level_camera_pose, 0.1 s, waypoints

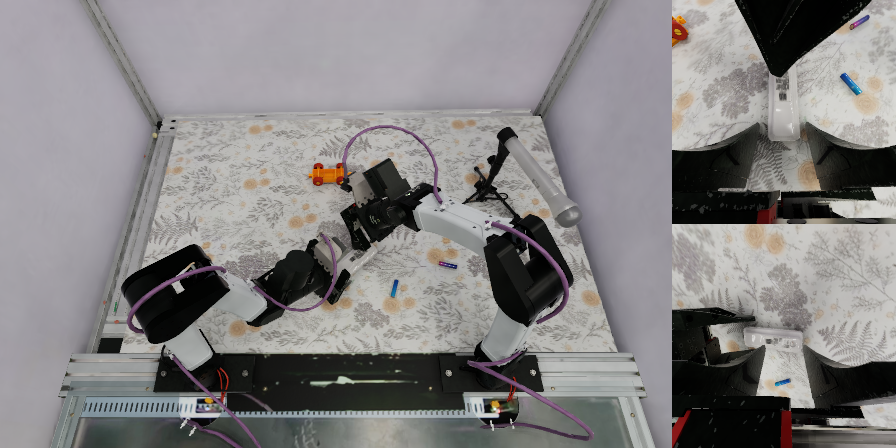R 39 882 477, -50 82 27, 71 20 68, 60. L -21 935 414, 68 44 59, 66 0 -75, 71. Camera 954, -2 86 50, 100 3 0
R510720369450582527571520568060 L495734354568544559566500425071

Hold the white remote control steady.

R510720369450582527570520569060 L495733354567544560566500425070
